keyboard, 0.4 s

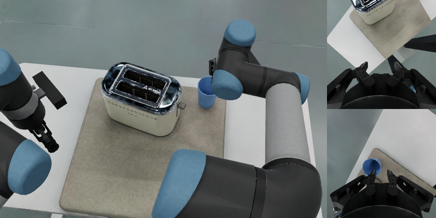R 179 904 609, -5 99 9, 45 10 -89, 36. L -294 748 363, 0 100 2, 65 1 -76, 85. Camera 1064, 0 86 51, 100 0 0

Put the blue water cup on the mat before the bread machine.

R> r1 s1
